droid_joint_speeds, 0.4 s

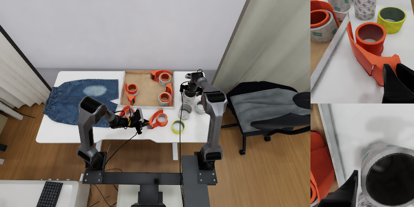R joints 5 124 -88 -1 50 16, 445 -272 95, 11 -2 -99, -18 -98 0, 99. L joints -30 116 -28 48 -51 -2, 224 24 87, 20 -79 -57, -97 -24 0, 12. Camera -163 -19 1061, 48 -1 -88, 0 -100 1

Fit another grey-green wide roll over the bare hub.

[0.00, 0.01, -0.02, 0.01, 0.02, -0.01, 0.30, 0.00, 0.00, 0.00, 0.00, 0.00, 0.00, 0.88]
